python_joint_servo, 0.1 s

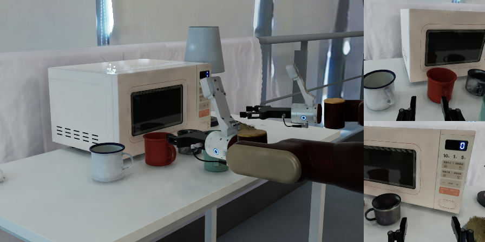R joints -11 15 -10 -102 9 -2 3, 517 -168 119, 96 28 -5, 28 -96 5, 72. L joints 20 19 2 -109 -18 0 -8, 487 217 121, 96 -27 -8, -26 -96 2, 41. Camera -225 1095 407, 61 -76 -21, -78 -62 0
right.servo_j([-0.199, 0.256, -0.176, -1.783, 0.158, -0.035, 0.059])
right.gripper.move(0.072)
left.servo_j([0.341, 0.338, 0.028, -1.896, -0.306, -0.007, -0.138])
left.gripper.move(0.041)

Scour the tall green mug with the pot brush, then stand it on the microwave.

right.servo_j([-0.219, 0.311, -0.110, -1.779, 0.227, -0.033, 0.123])
left.servo_j([0.388, 0.434, -0.017, -1.936, -0.360, 0.027, -0.253])
left.gripper.move(0.040)
